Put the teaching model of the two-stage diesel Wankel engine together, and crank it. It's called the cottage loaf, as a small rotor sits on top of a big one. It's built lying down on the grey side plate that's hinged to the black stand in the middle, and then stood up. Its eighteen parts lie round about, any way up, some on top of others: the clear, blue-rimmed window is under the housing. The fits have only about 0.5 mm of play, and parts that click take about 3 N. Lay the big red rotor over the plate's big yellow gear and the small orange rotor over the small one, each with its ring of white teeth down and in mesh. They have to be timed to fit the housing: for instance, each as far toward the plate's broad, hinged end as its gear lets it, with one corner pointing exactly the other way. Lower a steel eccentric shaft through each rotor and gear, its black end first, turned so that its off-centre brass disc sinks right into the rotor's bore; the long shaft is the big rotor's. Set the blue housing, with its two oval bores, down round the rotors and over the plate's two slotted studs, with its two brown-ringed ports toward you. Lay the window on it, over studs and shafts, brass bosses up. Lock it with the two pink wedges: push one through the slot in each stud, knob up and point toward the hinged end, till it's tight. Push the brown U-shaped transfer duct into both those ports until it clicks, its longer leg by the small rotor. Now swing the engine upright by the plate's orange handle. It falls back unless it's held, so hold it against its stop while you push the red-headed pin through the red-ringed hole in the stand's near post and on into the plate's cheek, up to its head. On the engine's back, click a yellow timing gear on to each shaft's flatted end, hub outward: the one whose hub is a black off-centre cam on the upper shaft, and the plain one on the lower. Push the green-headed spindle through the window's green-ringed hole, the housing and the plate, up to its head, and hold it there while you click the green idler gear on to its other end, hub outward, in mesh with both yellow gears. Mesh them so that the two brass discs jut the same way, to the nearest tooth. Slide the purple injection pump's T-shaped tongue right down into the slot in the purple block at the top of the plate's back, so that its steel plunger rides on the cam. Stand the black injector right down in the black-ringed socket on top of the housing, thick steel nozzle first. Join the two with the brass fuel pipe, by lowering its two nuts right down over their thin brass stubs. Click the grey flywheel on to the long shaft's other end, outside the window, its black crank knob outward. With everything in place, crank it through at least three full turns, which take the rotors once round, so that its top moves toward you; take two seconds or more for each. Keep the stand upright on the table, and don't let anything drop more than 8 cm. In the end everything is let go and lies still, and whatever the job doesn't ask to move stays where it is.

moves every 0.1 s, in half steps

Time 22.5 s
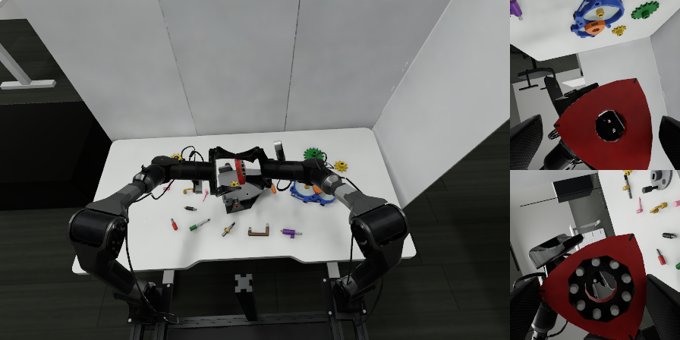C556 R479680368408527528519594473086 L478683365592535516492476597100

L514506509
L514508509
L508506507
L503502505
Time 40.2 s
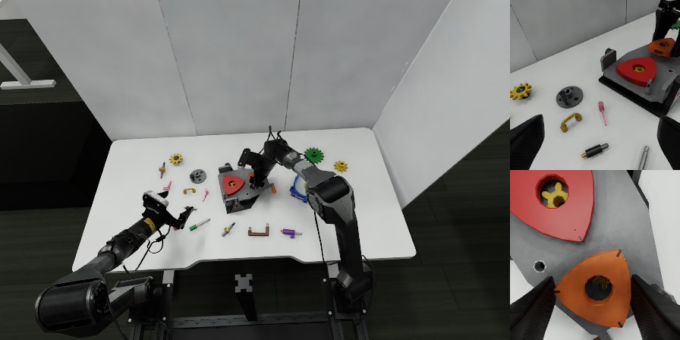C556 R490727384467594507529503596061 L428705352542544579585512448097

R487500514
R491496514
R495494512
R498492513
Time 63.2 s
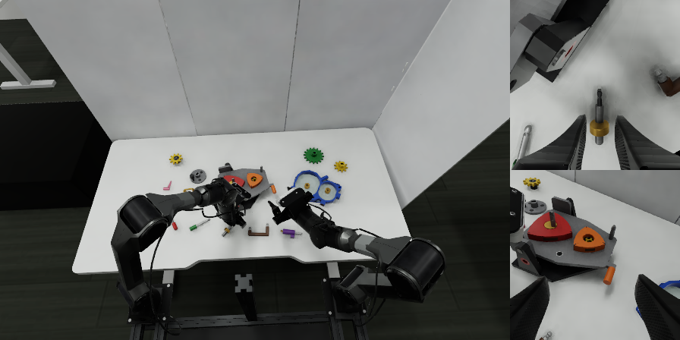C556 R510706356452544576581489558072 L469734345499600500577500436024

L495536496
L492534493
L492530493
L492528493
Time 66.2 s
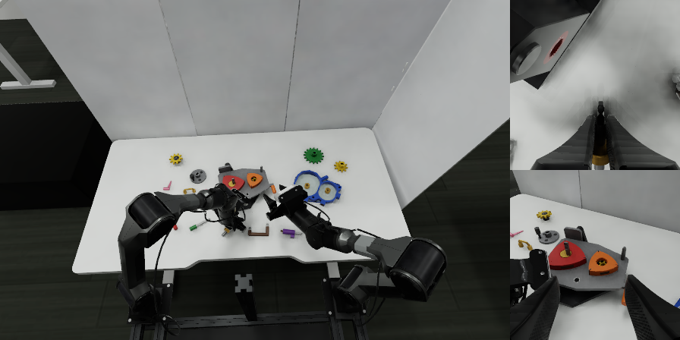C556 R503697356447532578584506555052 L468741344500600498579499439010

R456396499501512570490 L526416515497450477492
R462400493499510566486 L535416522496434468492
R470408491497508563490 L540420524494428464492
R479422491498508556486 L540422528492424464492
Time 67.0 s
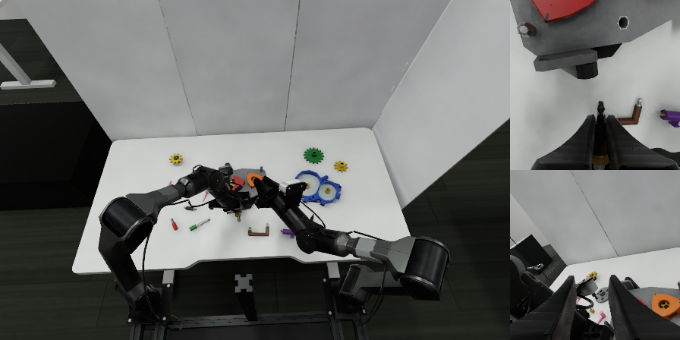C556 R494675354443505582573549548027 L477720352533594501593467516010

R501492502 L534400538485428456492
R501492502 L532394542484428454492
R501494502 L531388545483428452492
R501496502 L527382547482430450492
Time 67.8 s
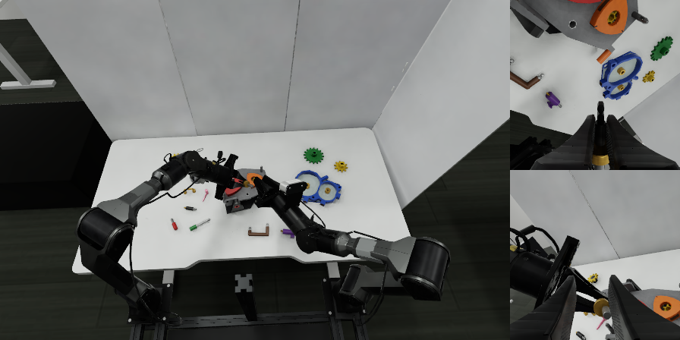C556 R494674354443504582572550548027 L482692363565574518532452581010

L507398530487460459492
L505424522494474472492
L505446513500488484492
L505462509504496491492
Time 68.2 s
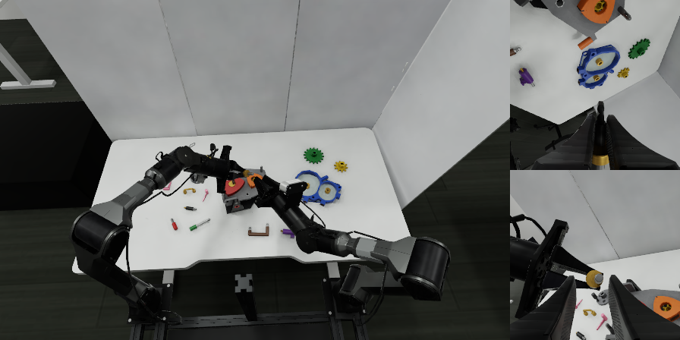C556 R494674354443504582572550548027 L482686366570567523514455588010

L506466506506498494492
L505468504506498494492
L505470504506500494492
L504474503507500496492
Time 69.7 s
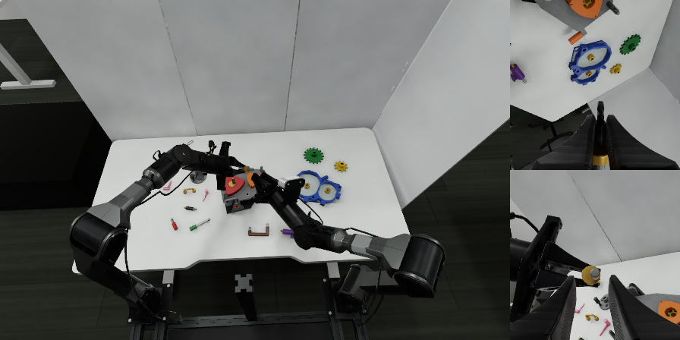C556 R493673356443502582571552548027 L482682367572565526512452587010

R480508527
R482508521
R485506519
R488506520
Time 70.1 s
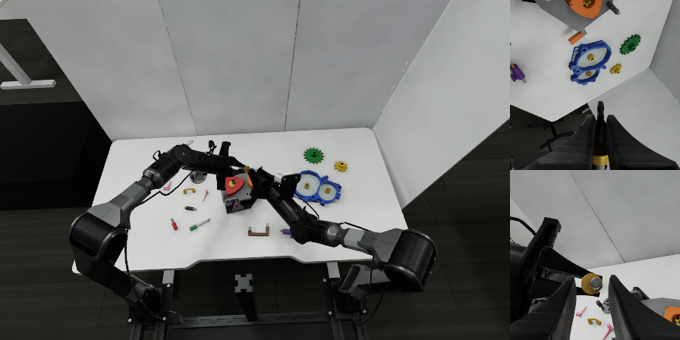C556 R490673360442502581570553549027 L482682367572565526512452587010

R488508520498498501500
R490508515
R488508516
R488508516
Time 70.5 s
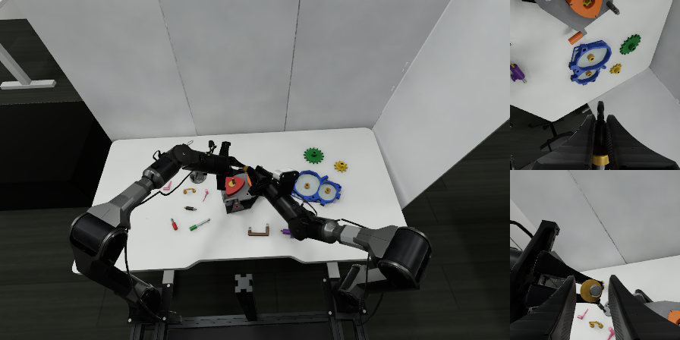C556 R489673362442501581569554549027 L482682367572565526512452587010

R491508512
R493508508
R496508505498500496493
R497508506499500498493
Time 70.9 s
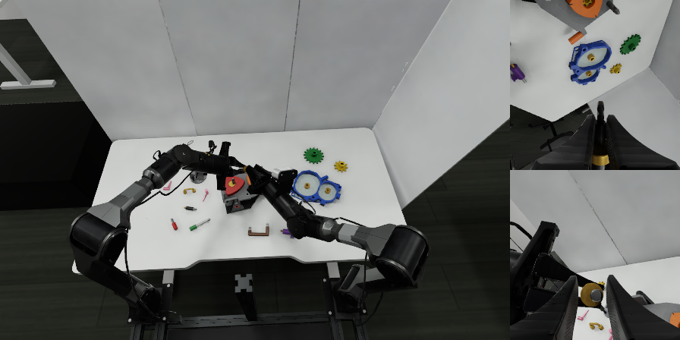C556 R488673363441501581569554549022 L482682367572565526512452587010

R496510505
R497510504
R497506504
hold
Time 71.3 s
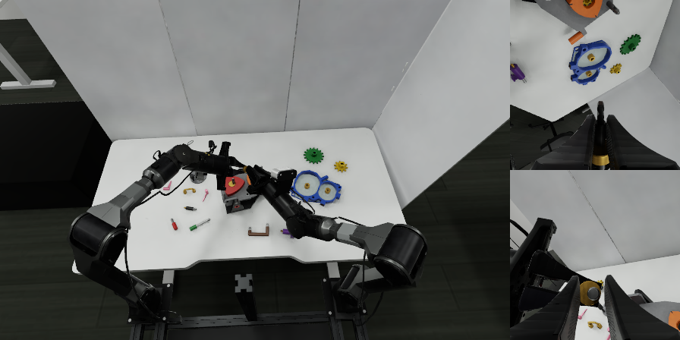C556 R488675364441502581569554549020 L482682367572565526512452587010

R498500501499500498480
R500500500500500500480
R500500500500500500491
R499500498500500500492
R499500498500500500492
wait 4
L500500500500500500514
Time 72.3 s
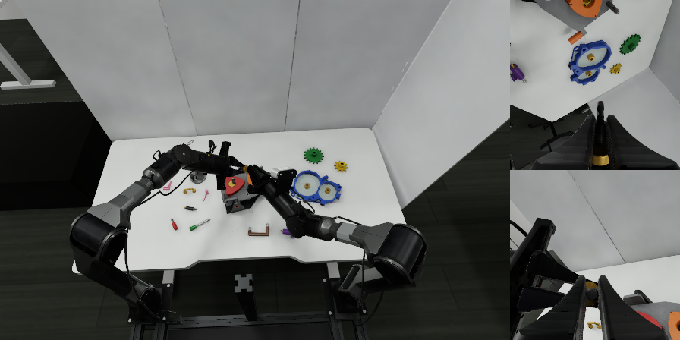C556 R488675364442502581569553549010 L482681367572565526512452587010

L500500500500500500512
L500500500500500500508
hold
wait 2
L479486495
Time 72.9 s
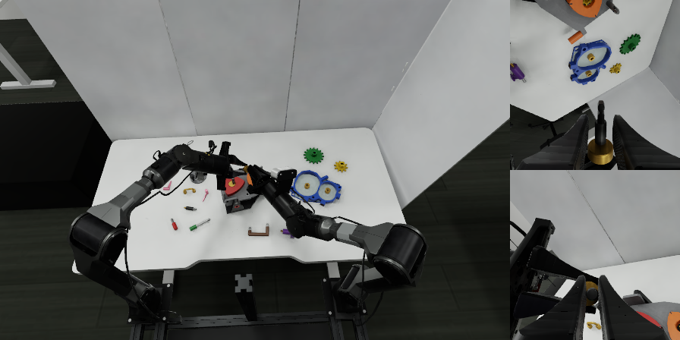C556 R488675364442502581569553548010 L482681367572565526512452587021

L460470490
L431474494507496510500
L405488501512494518500
L391524518520490533500
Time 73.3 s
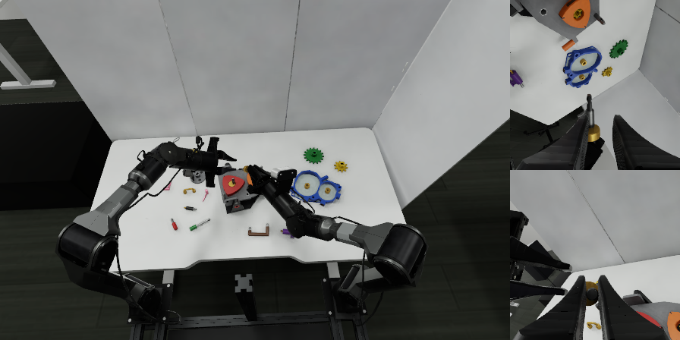C556 R488675364442502581569553548010 L472675368568565533511446583021

L384556533525488543500
R480512509495494491492 L381570541531488549500
R461526516490486481492 L378568548536490553500
R441546525483480468492 L372560544539492556500
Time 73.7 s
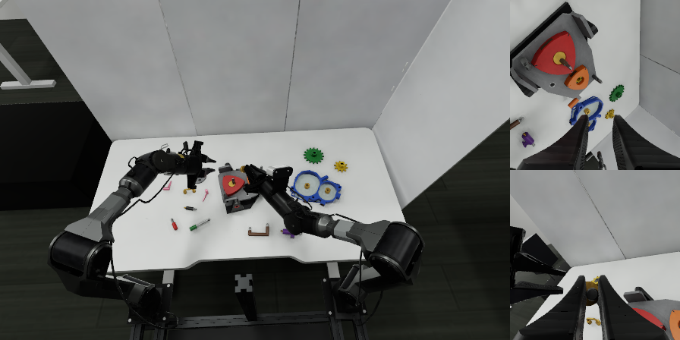C556 R484677366439508579570551550010 L454685374549573549522436574021

R436564532477476458492 L368554542538496559500
R443582542472476449492 L366546534541500564500
R455594547470476441492 L368540528542504566500
R487604559468484433492 L374530520541510569500
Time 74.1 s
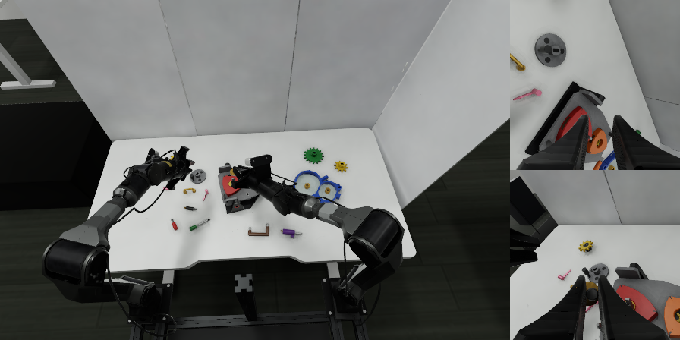C556 R475687372434532568575540553010 L437691378528572563541432560021

R515610567467490427492 L382524513541516571500
R548602572472500427492 L398516505539522572500
R569594569475504429492 L408512497538526570500
R572582559480508442492 L430510488536532571500
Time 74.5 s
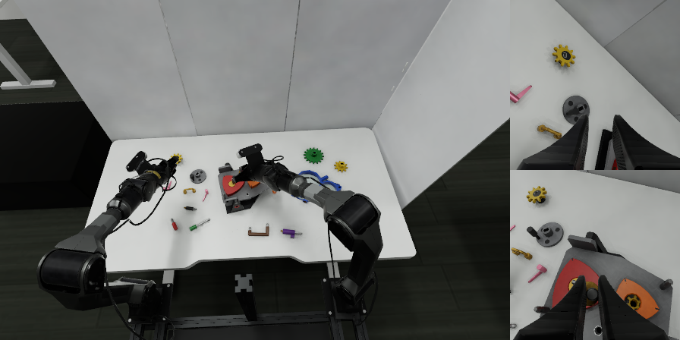C556 R481706384454568557585513551010 L418694380508562578575444536021

R569572547484510454492 L446512479533538571500
R544546526490508473492 L471516468533548569500
R525520512495506487492 L491520457531554570500
R512504505497504495492 L518526440528562564500
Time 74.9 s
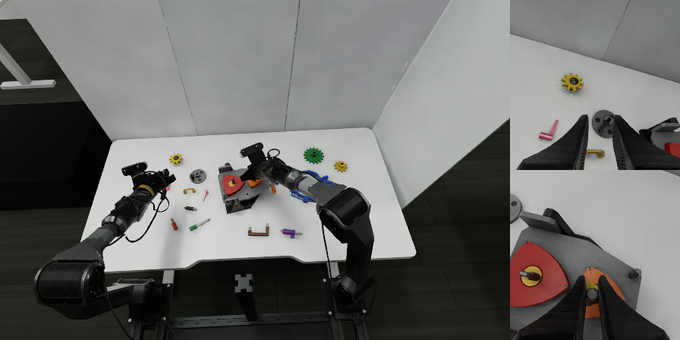C556 R487714388467577555587502549009 L414697374510549586596473504021

R508496502 L537532430526568561500
R508498502 L555538416521570552500
R507500501 L568544407517572545500
R505500502 L567542409514562534500
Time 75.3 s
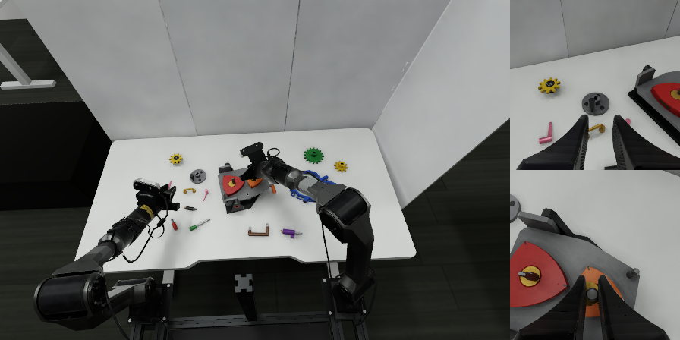C556 R488714389468577554587502549009 L422702361531544584593503464021

R505498502 L562538417511552524500
L539526445507532512500
L518514470503516505500
L504508486
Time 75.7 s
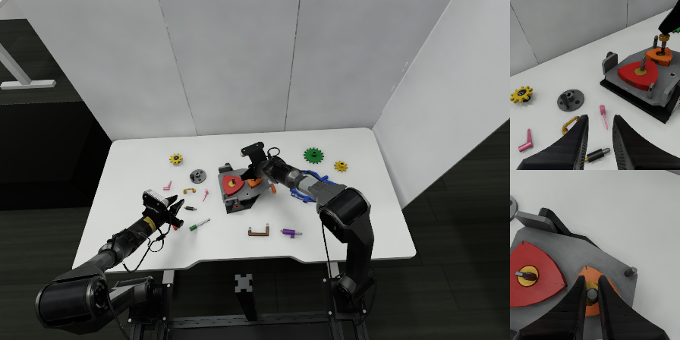C556 R488714389469578554588502548009 L428705353543542580585512448021

L500508491
L500510491
L500510491
L501508493
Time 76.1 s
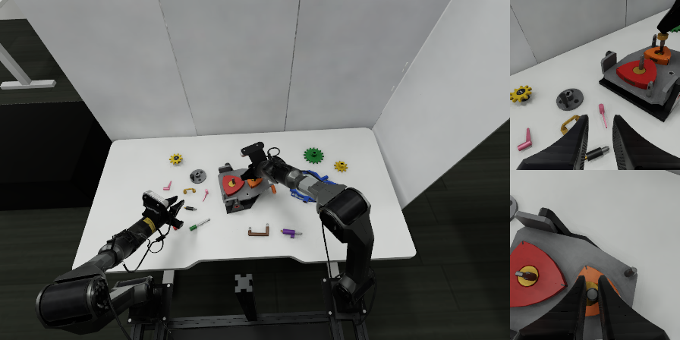C556 R488714389469578554588502548009 L428705353543543579584512448021

L500504496
hold
hold
hold
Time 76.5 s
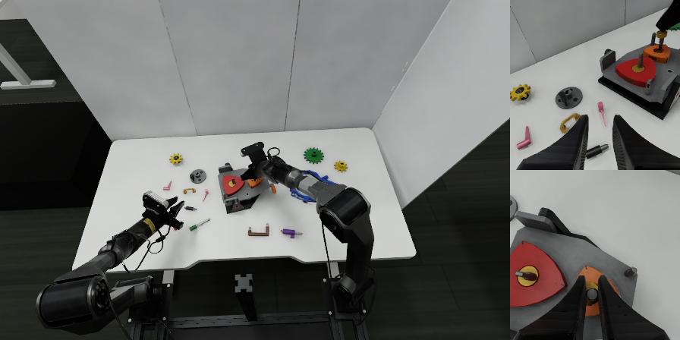C556 R488714389469578554588502548009 L428706352543543579584512447021

hold
R500502500502500504492
R500504500503500505492
R500510500503500505492
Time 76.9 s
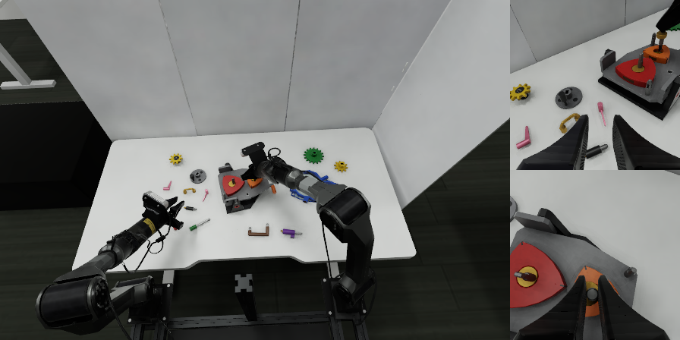C556 R488714389468577555588503548009 L428706352543543579584511448021

R500514500
R497510499
R497508499
R499506498
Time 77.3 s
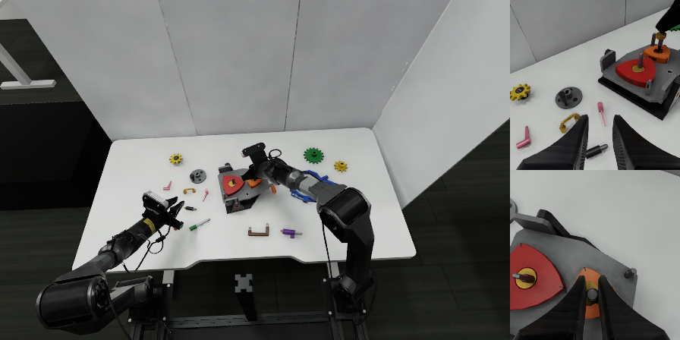C556 R488715389467576556588503547009 L428706352543543579584511448021

R498508496
R498508496
R498508496
R499506498
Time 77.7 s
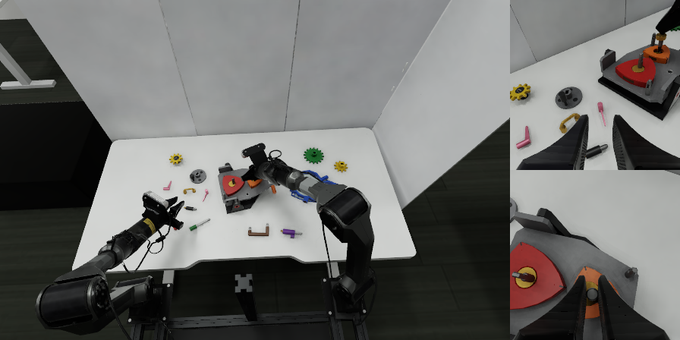C556 R488715389467576556588503548009 L428706352543543579584511448021

hold
hold
hold
R500506500
R500508500
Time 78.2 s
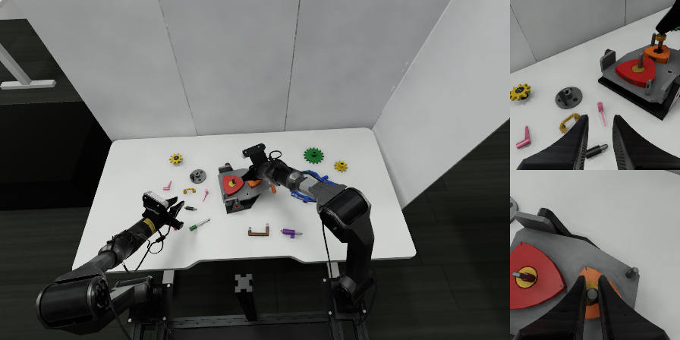C556 R488716389467576556588504548009 L428706352543543579584511448021

R502512499
R502514499
R502516499
R501518502
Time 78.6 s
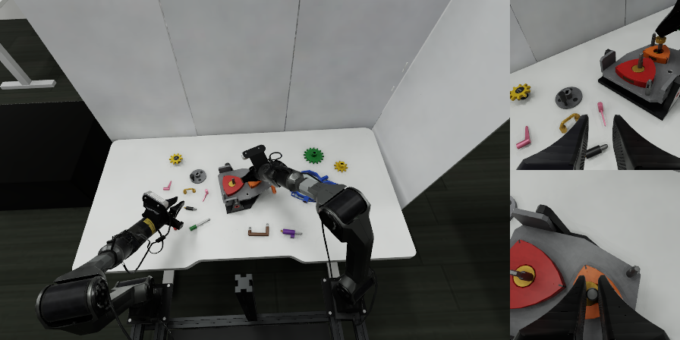C556 R488717389466576556588504548009 L428706352543543579584511448021

R501516502
R500520500
R500520500
R500516500
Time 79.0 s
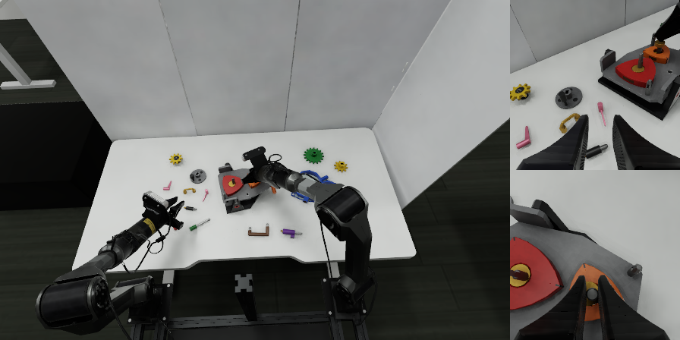C556 R488720389467576556588504548009 L428706352543543579584511448021

R500516500
R500518500
R500516500
R500518500
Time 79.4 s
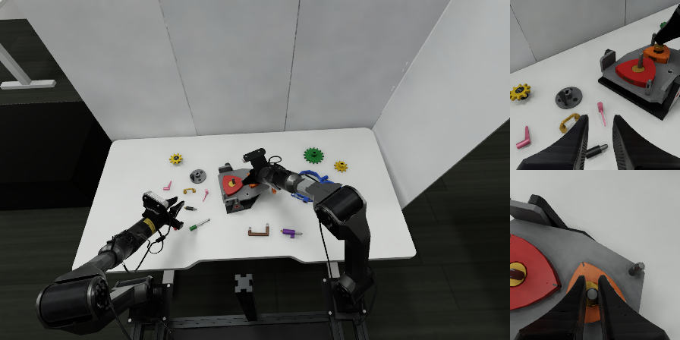C556 R488722389467576556588503548009 L428706352543543579584511448021

R499520498
R499516498
R500518500
R500520500
